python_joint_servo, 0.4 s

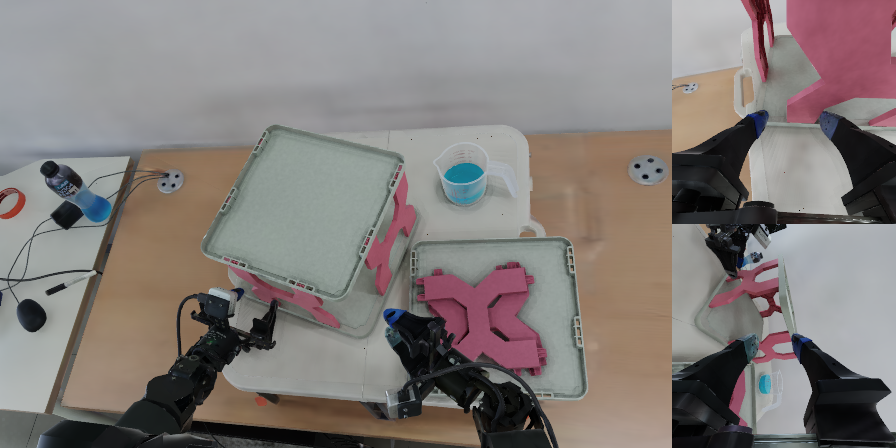R joints -6 30 -24 78 -54 -19 42, 263 -46 172, 56 82 -4, 21 -9 97, 40. L joints -7 -28 26 44 -27 -13 -23, 337 221 45, 87 -23 -43, -26 -97 -2, 66. Camera -3 -203 993, 44 27 -86, 14 -96 -23
right.servo_j([-0.103, 0.527, -0.413, 1.367, -0.944, -0.334, 0.739])
right.gripper.move(0.040)
left.servo_j([-0.128, -0.484, 0.459, 0.773, -0.465, -0.221, -0.395])
left.gripper.move(0.066)

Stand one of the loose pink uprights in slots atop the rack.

right.servo_j([-0.207, 0.513, -0.360, 1.469, -0.853, -0.196, 0.588])
left.servo_j([0.129, -0.627, 0.401, 1.118, -0.535, -0.183, -0.350])
